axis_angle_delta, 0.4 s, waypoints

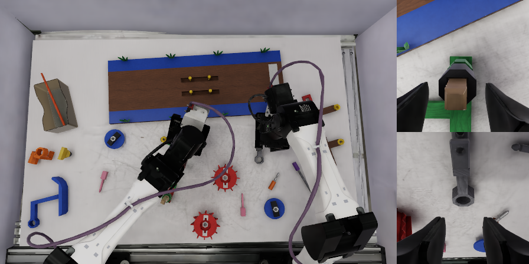R 368 -220 77, -5 0 -100, -5 -100 0, 37. L 411 13 83, 65 -23 -72, -34 -94 -1, 51. Camera 310 -6 841, 13 -1 -99, 0 -100 1

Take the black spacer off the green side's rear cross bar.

right position: 0.1 0.0 0.0; rotation: 0.42 -0.35 0.84 0.4; gripper: 3.6
left position: 0.7 -0.4 0.8; rotation: -0.28 -0.58 -0.77 1.3; gripper: 5.0
